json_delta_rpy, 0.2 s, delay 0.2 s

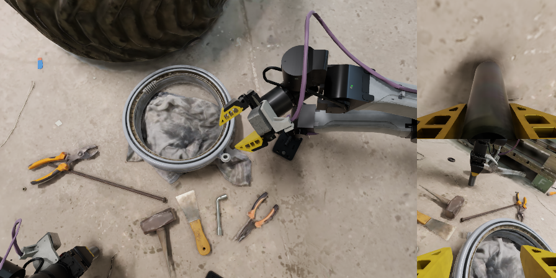R 168 -127 248, 45 85 -28, 87 -34 35, 58. L 352 330 78, 1 -4 -100, -27 -96 4, 33. Camera 158 -4 723, 10 -18 -98, -87 -50 0

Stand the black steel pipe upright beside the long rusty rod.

{"right": {"grip": 0.62}, "left": {"position": {"x": -0.6, "y": 0.2, "z": -0.7}, "rotation": {"roll": 0.0, "pitch": 0.2, "yaw": 0.1}, "grip": 0.00}}
